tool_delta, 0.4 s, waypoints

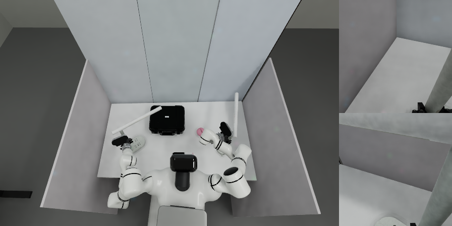R 397 1263 489, 61 75 25, 37 1 -93, 22. L -326 1284 497, -26 72 65, 92 -1 39, 23. Camera 1473, -1 87 49, 100 1 0

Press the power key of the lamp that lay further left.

R494500500500500500519 L495500499500499500519
